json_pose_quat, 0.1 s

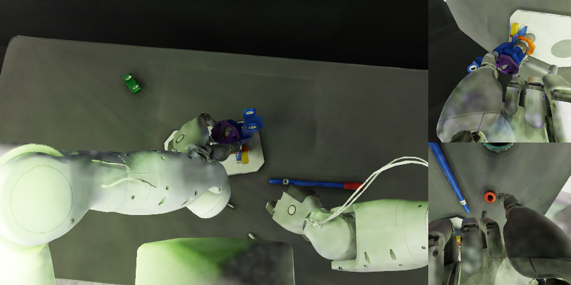R 302 -173 51, 16 -20 -97, -77 -64 1, 44, tips -54 -63 201, -52 -117 200, -29 -73 101, -9 -77 96, 10 -85 87. L 451 -19 155, 19 -51 -84, 66 70 -27, 61, tips -53 61 199, -53 136 198, -23 80 98, -2 81 92, 15 86 84. Camera 175 2 1053, 28 0 -96, 0 -100 0
{"right": {"position": [0.302, -0.173, 0.051], "rotation": [0.058, 0.899, -0.419, 0.116], "gripper": 0.044, "thumb": [-0.054, -0.063, 0.201], "index": [-0.052, -0.117, 0.200], "middle": [-0.029, -0.073, 0.101], "ring": [-0.009, -0.077, 0.096], "little": [0.010, -0.085, 0.087]}, "left": {"position": [0.451, -0.019, 0.155], "rotation": [0.180, 0.324, 0.903, -0.217], "gripper": 0.061, "thumb": [-0.053, 0.061, 0.199], "index": [-0.053, 0.136, 0.198], "middle": [-0.023, 0.080, 0.098], "ring": [-0.002, 0.081, 0.092], "little": [0.015, 0.086, 0.084]}}

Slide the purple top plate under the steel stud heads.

{"right": {"rotation": [0.057, 0.899, -0.418, 0.117], "gripper": 0.046, "thumb": [-0.054, -0.064, 0.201]}, "left": {"position": [0.452, -0.019, 0.158], "rotation": [0.171, 0.351, 0.897, -0.208], "gripper": 0.018}}
